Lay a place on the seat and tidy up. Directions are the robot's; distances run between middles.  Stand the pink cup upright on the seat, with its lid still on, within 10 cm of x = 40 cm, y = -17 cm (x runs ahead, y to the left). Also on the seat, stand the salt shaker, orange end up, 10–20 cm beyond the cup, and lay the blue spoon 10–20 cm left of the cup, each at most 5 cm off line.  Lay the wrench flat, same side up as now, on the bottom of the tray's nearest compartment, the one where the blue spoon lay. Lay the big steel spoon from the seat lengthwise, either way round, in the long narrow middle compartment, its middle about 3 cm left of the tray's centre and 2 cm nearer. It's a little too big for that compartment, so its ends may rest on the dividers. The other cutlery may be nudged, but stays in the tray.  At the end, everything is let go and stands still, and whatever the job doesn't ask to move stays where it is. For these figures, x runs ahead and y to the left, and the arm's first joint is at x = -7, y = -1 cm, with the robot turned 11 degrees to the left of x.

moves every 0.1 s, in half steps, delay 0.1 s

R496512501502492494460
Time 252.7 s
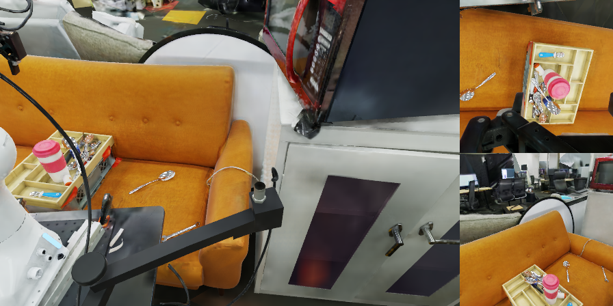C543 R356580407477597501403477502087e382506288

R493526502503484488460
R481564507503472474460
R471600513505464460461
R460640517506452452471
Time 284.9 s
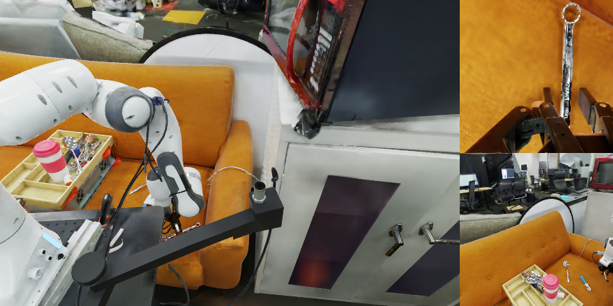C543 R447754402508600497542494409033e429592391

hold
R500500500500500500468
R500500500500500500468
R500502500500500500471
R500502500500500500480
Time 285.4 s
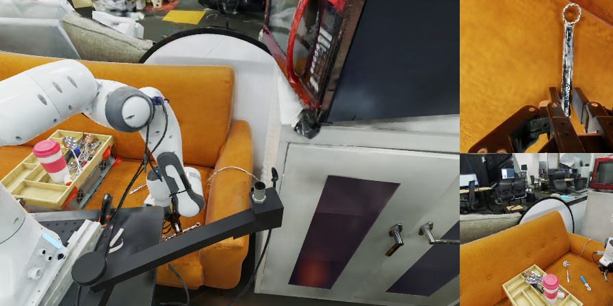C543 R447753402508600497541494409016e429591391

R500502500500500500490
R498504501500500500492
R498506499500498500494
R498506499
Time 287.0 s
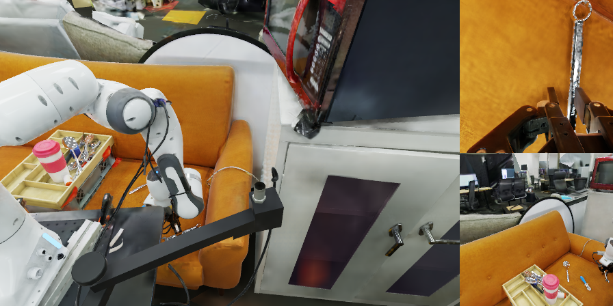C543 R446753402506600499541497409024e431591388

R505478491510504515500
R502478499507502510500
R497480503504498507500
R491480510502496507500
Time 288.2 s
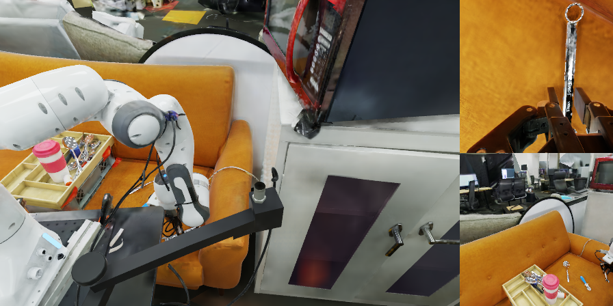C543 R447751401498600504540505408024e439590381

R497500495
hold
hold
hold
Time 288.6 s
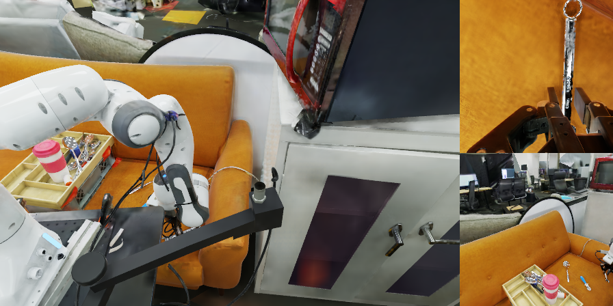C543 R446751400498600504539505408024e439590381

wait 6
R504506495500498500500
R505510491500496500500
R505510491
R502514494
R499518498
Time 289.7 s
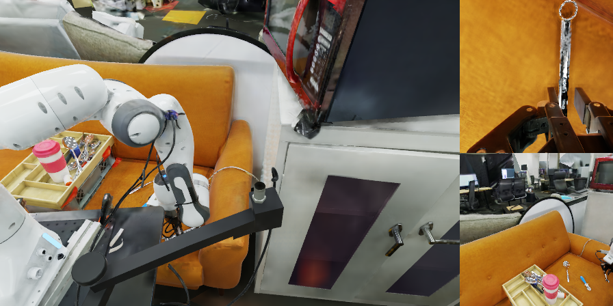C543 R447751400498600503540504408024e439590381

R498520499
R498524499
R498526499
R499526502
R501526502
R505528506
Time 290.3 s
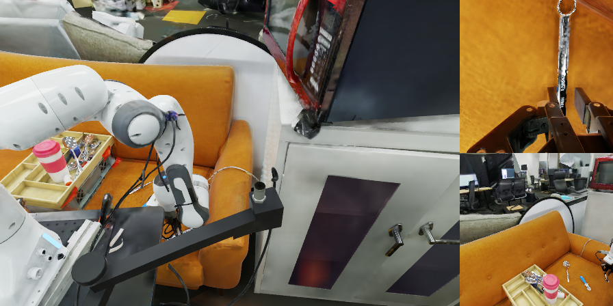C543 R446751399498600503540503408024e439590381

R505528506
R505528506
R504530507
R504530507
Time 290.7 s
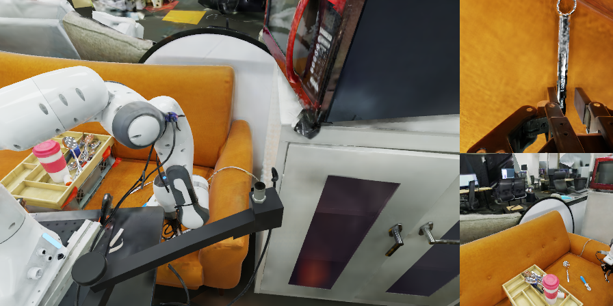C543 R446752399498600503540503408024e439591381

R504530507
R502528507
R502528507
R502528507
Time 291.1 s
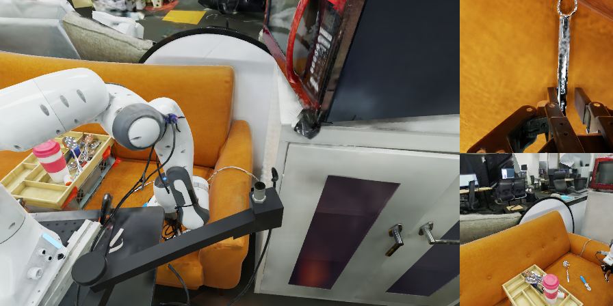C543 R446753399498600503540503408024e439592380

R502526507
R502524507
R500522506
R500522506
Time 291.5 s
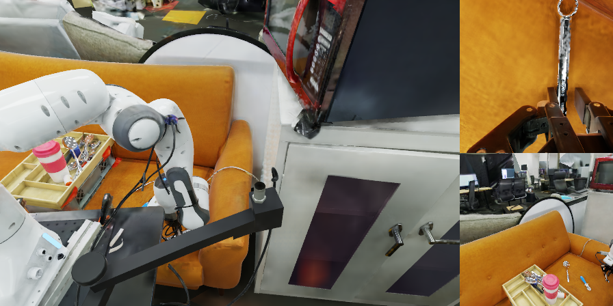C543 R447754399498600503540503409024e439593380

R500500500500500500500
hold
hold
hold
R500500500500500500477
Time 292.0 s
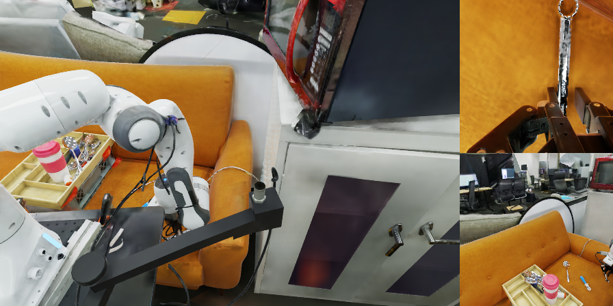C543 R447754399498600503540503409024e439593380

R500500500500500500477
R500502500500500500480
R500502500500500500489
R499502502500500500490
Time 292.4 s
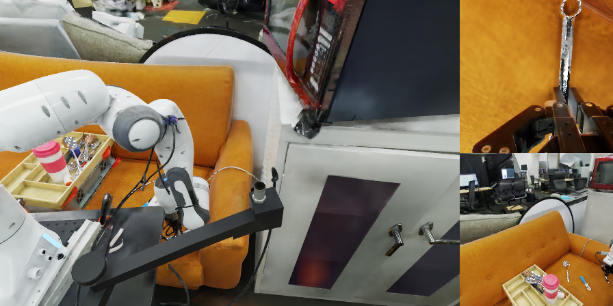C543 R447754399498600503540503409011e439593381

R499502502500500500490
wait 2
R499500502
R499498502
R496488507
R490478512
R481450524
R472422532500502500490
R441384539500506500490
R413354541502510501490
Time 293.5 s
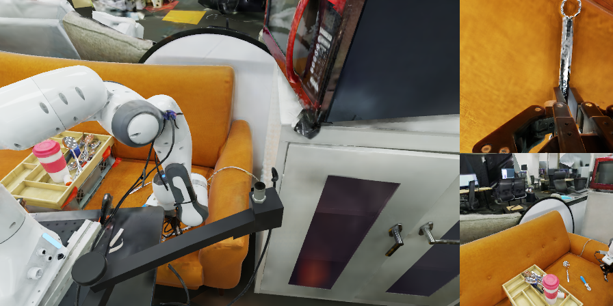C543 R444751402498600503541504409011e437589383

R383344537501514498490
R364344529501516498490
R351354519499516496490e453328518
R344362513499518496490
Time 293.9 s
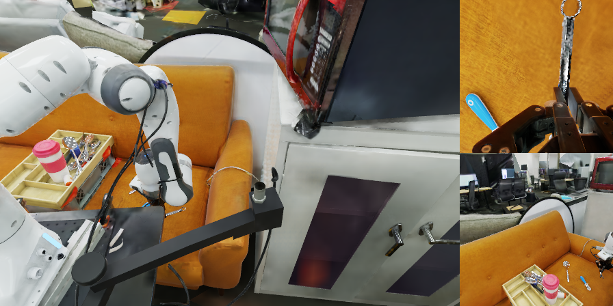C543 R428734410496600504535506407011e433571388

R341374508499518496490
R342382506501518496490
R345394509502520494490
R344402513502520494490
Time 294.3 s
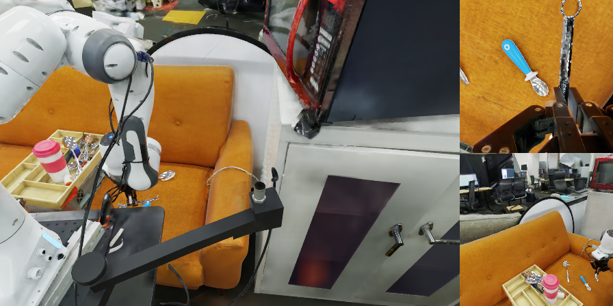C543 R403720414495600505527506404011e425555392

R343410517502522492490
R342418521504522493490
R341426525504522493490
R342432527506522493490
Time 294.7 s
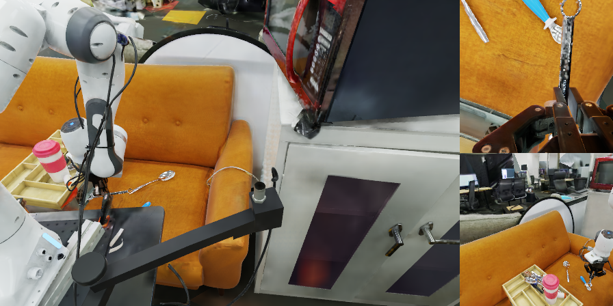C543 R377710417496600505517506402011e415547395

R342442529506522495490
R341448531506522495490
R341458533506522495490
R338464534506522495490
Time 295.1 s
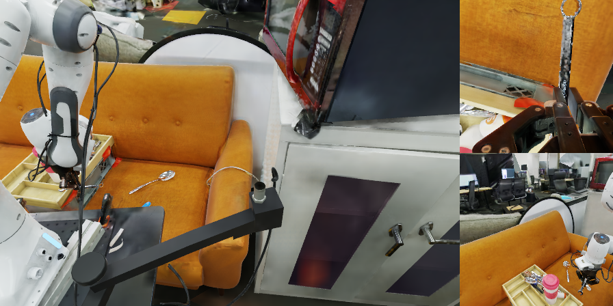C543 R350704420497600506507506400011e402543399

R336476540507522496490
R330488547509522498490
R328512548509522498490
R326534548506522500490
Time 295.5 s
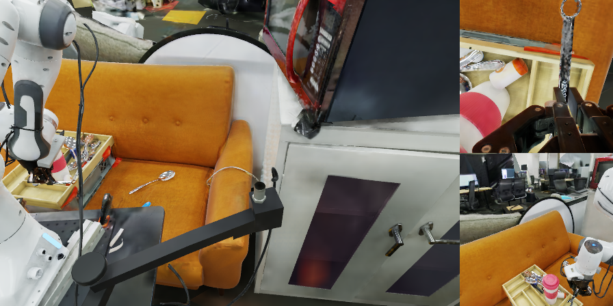C543 R325701423499600508498508400011e388544403

R369574537504520501490
R410606530503516503490e428616533
R454610522501514502490e453608526
R481600522501510502490
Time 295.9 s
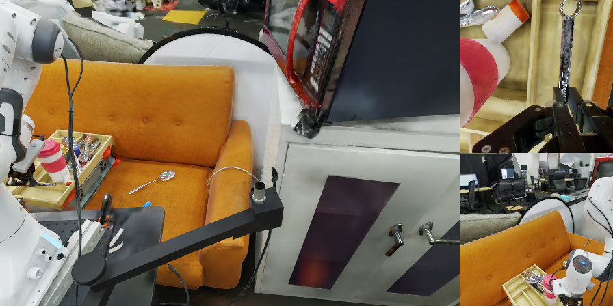C543 R306709425501600509491509401011e376555407

R488574526505506506490
R488552528507504506490
R488534528507502506490
R484522527507502506490
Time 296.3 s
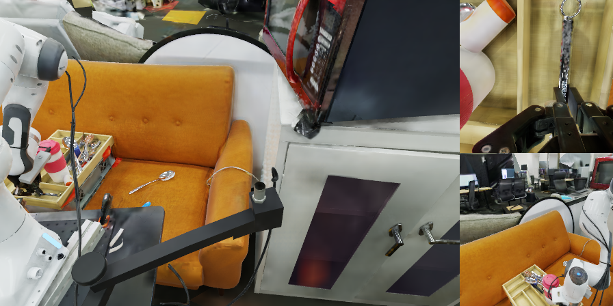C543 R306721425502600508488508401011e373565409

R483512524507502506490
R485508523507500504490
R486506521507500504490
R488504521507500504490
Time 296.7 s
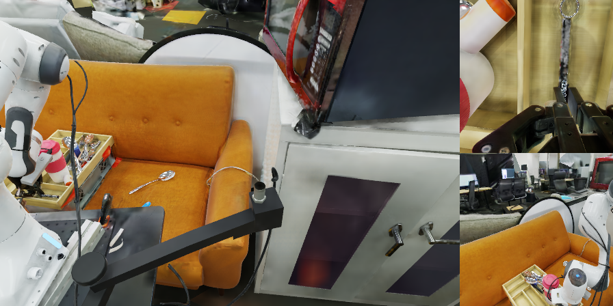C543 R306723425502600508488508401011e372568410

R488504519505502504490
R488502519505502506490
R488502519505502506490
R491502516505502504490
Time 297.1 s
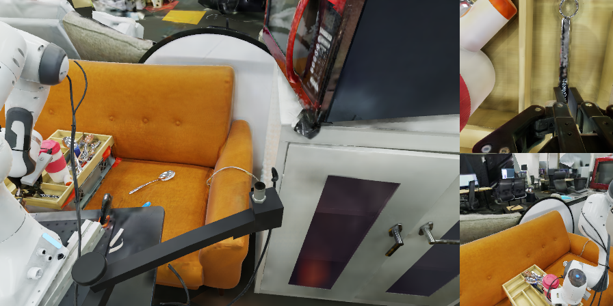C543 R306724426502600508488508401011e372568410

R493502510
R496502507
R496504505
R496504505
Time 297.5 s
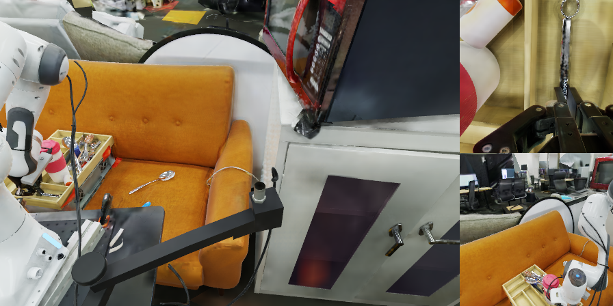C543 R305723427501600510487510401010e372569410

R496502505502500501517
R497500503502500501517
R499488504502500501517
R498474501499500502508
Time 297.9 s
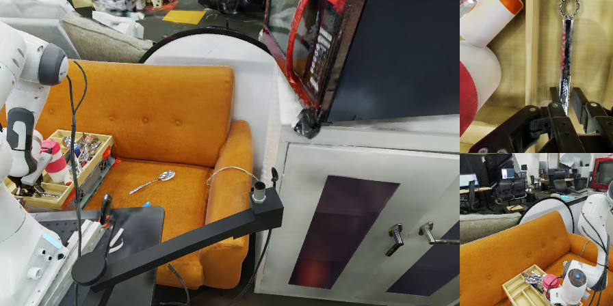C543 R305724428501599510487510401023e372569410

R500442500
R502412501
R500394506502490478500
R504384509505480456500
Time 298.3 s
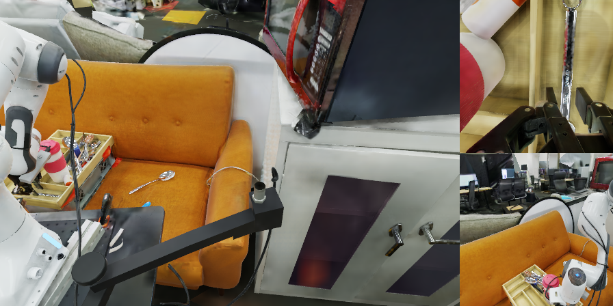C543 R303722429499599511487511401027e371567410

R502400515507470433500
R496420515510464424500
R489440518509460417500
R487458523507460417500e344514451
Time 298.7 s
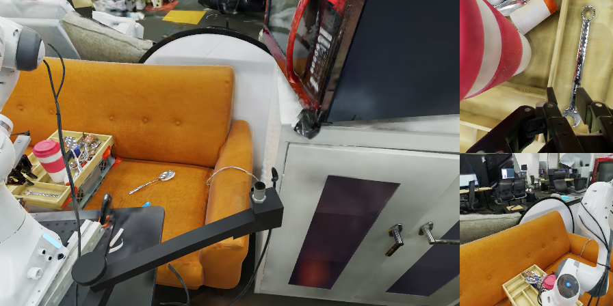C543 R301709433525595517504517402027e359558406

R487470530505462416500
R491482533505464418500
R492492535503466418500
R492498533501470417500
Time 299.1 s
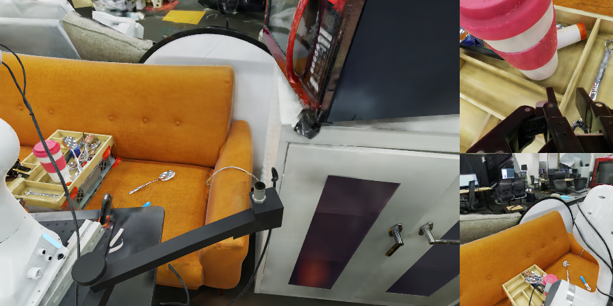C543 R297703438555576534532519407027e337562398

R497504530499476425500
R499508525498482435500
R507508519496490449500
R516508515495494461500
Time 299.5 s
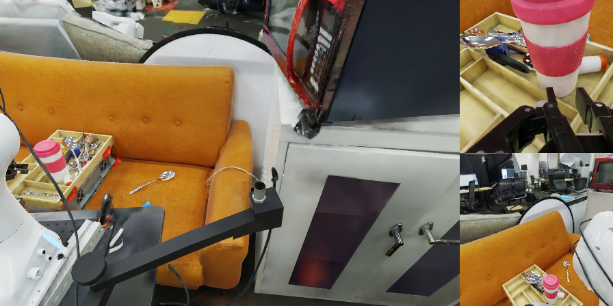C543 R294702443571552548551509414027e322577388

R519504512493500473500
R521500508493502481500
R520496504493504488500
R517494499493504490500
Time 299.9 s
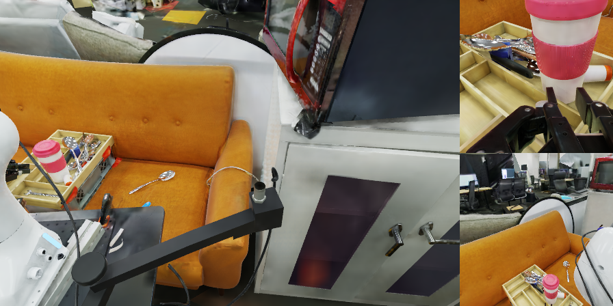C543 R294704445574544550554505416027e318585384

R518492495493502490500
R519494493493502490500
R515496492493502494500
R511500491495504496500
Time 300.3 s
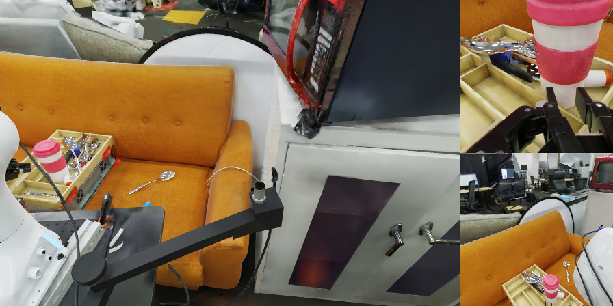C543 R295703445576542550554502416027e318585384

R507500492
R504502493
R502502494
R503502497
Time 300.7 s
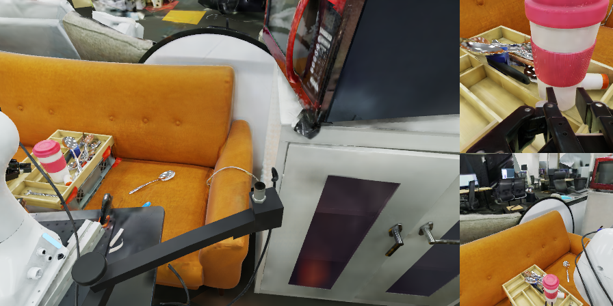C543 R296703445577541549554500416027e318586384

R503502497
hold
hold
hold
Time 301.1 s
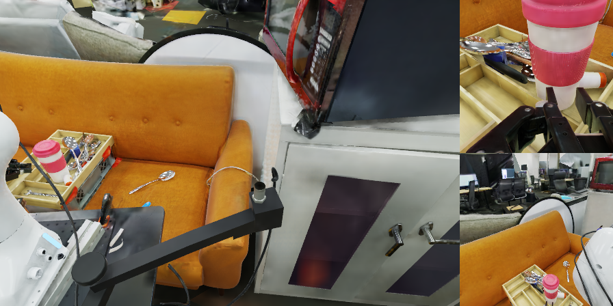C543 R296703444577542548553500415027e319586384

hold
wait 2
R519512512500498500540
R541522522500498500540
R576542545500496500540
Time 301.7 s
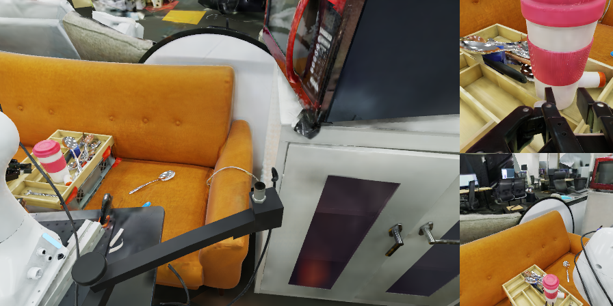C543 R297703444577542547552500415034e319586385

R604558564499496502540
R598558564501494502540
R582550555501492502532e528502527
R553534538503492503523
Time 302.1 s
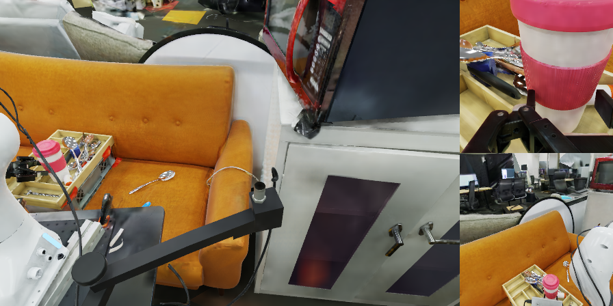C543 R311710452579542545550498414069e323588389

R530522527503490503514
R512512516503492503505
R507508512503492505500
R503506511503492505500
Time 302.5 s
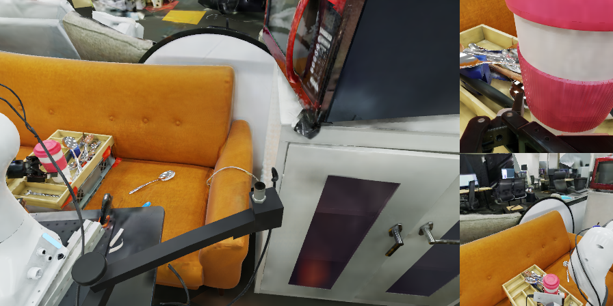C543 R316714455579542545551498414087e326589390

R504506509503492503500
R504504509503492503500
R504504509503492503500
R502504507503492503500
R502504507503492503500
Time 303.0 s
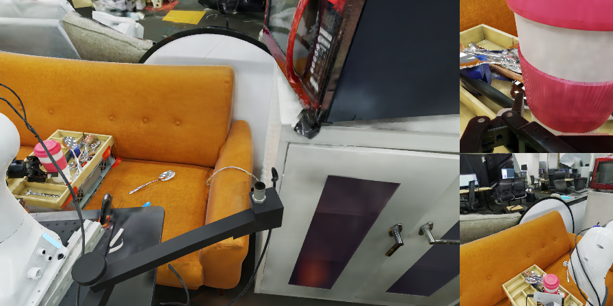C543 R317714455579542546551498414087e326589390

R502502507503494503500
R501498504
R499494504
R498492501
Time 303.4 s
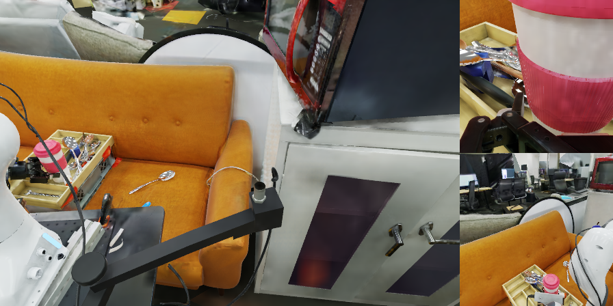C543 R317715456577542548553500415087e326589390

R498492501
R499494502
hold
hold
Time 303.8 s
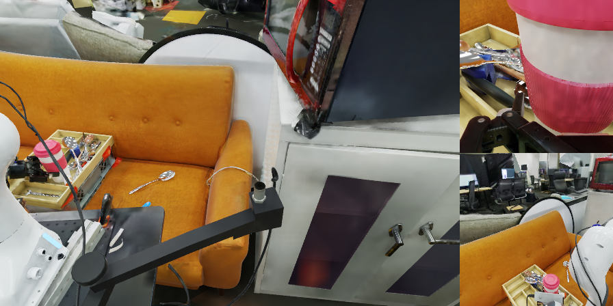C543 R317714457576542549554500416087e326588391

hold
hold
hold
hold
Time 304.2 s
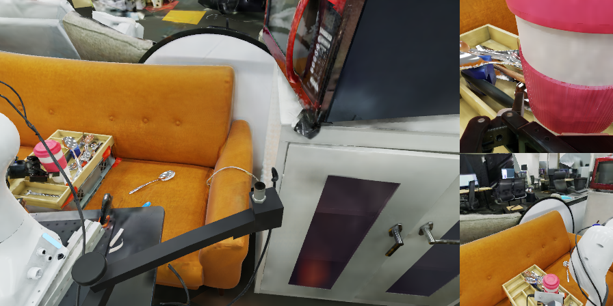C543 R317714457576542549554500416087e326588391

hold
R499502498500500500460
R499504498500500500460
R499504498500500500460
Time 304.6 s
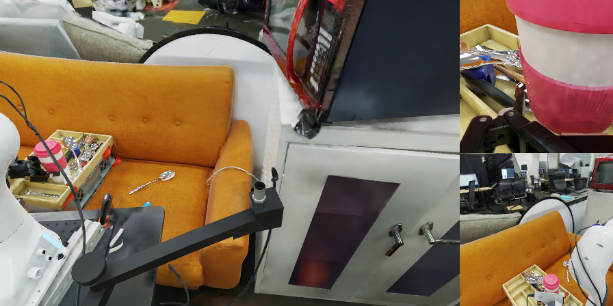C543 R317714457576542549554500416081e326588391

R498502499500500500460
R498502499500500500460
R498502499500500500460
R498488499
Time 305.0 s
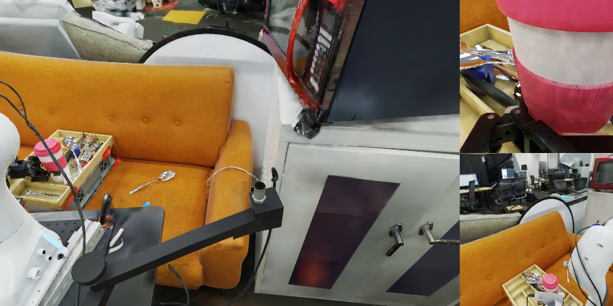C543 R317714456576542549554500416077e326587391

R498476499
R498446499
R500416500
R519382493498506499490e505376510
R539356486498512499490e516350511
R592370468499520498490
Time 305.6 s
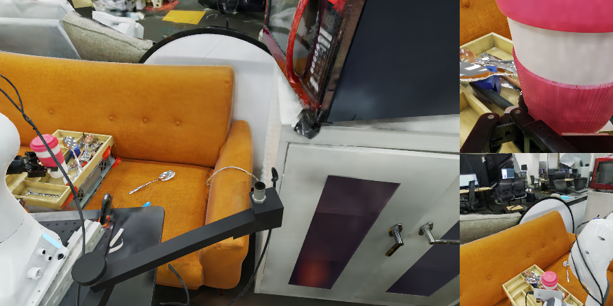C543 R316706457576543549553501415077e326580392

R638394455499524496490
R675430442499528496490
R689456436497532495490
R688476434499532498490
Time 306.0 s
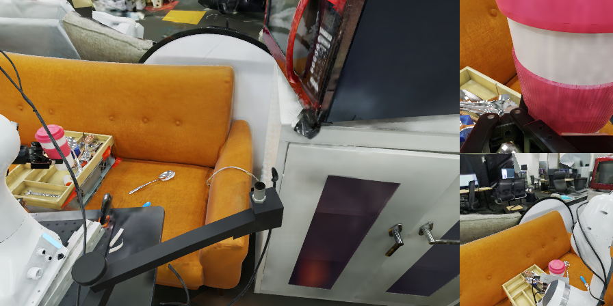C543 R334694453582541539543500410077e332564395

R679486435499532498490
R670494439499532498490
R665498441501534498490
R660506444501534498490e547480518
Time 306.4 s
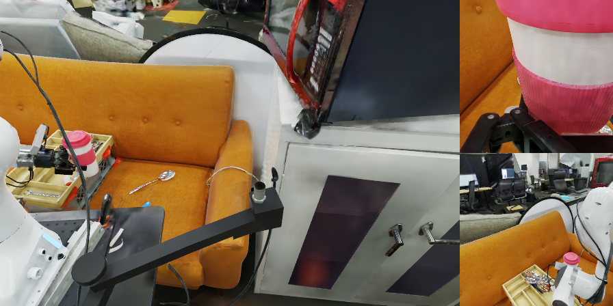C543 R362695444588539525528498404077e342559400

R659512446501534498490e547490518
R656522449501534498490
R652530450501534498490
R649544452501534498490
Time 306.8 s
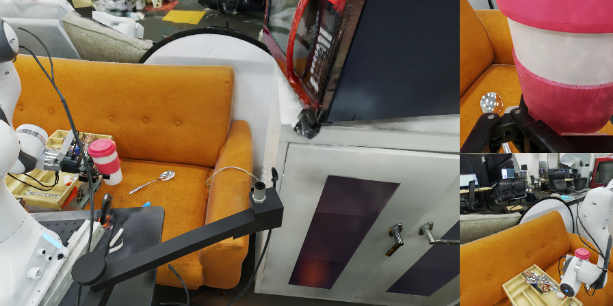C543 R388699436592538511512498401077e350559404

R647558453501534498490
R644572456501532498490
R640584461501530496490
R631598471501528496490
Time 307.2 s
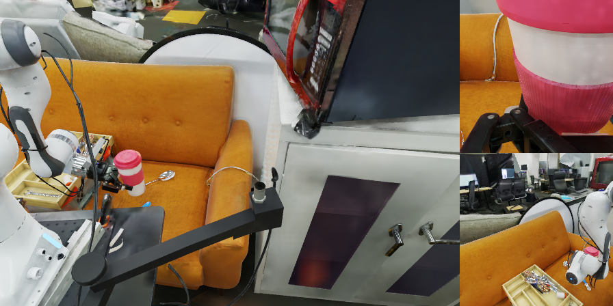C543 R411706427593538495496498400077e360565407

R627610478501524496490
R613630483503522497490e551644504
R604646486504520495490e550662494
R570634497502516494490
